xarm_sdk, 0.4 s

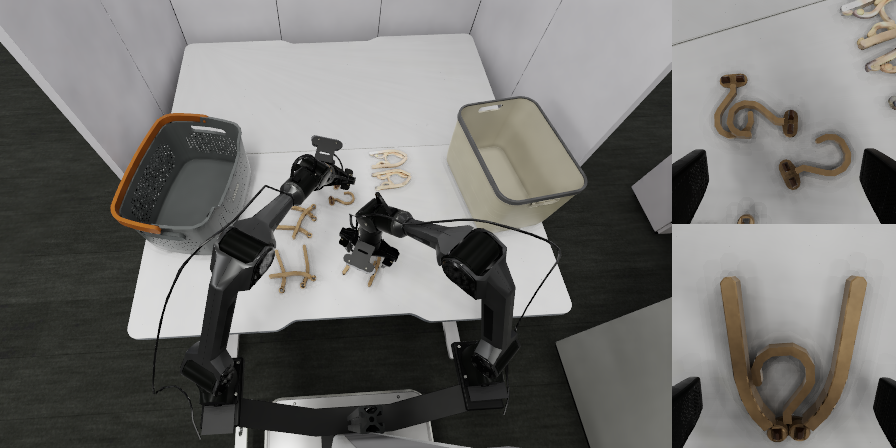R 289 -67 52, -2 -1 -100, 53 85 -2, 99. L 511 23 136, 55 -18 -82, -33 -94 -2, 89. Camera -117 46 993, 48 -3 -88, -6 -100 0
right.set_servo_cartesian([289.2, -66.5, 52.4, -178.8, -0.5, 148.3])
right.set_gripper_position(844)
left.set_servo_cartesian([510.9, 23.3, 136.0, -178.9, -35.4, -20.2])
left.set_gripper_position(758)

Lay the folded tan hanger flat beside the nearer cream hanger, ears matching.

right.set_servo_cartesian([290.3, -66.3, 13.7, -180.3, 0.7, 148.3])
right.set_gripper_position(850)
left.set_gripper_position(766)
